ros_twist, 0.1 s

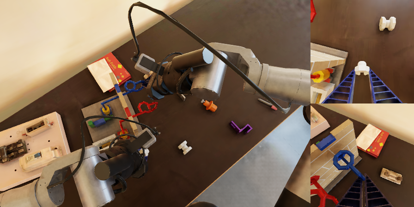R 505 -111 132, 49 50 -72, 72 -69 1, 7. L 305 -25 63, 14 -47 -87, -96 -29 0, 30. Camera 191 -20 810, 32 -14 -94, -39 -92 0

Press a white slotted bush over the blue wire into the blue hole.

right_twist: {linear: {x: 0.000, y: 0.000, z: 0.000}, angular: {x: 0.00, y: 0.00, z: 0.00}}
right_gripper: {position: 0.000}
left_twist: {linear: {x: -0.081, y: 0.031, z: 0.078}, angular: {x: 0.27, y: 0.15, z: 0.09}}
left_gripper: {position: 0.000}
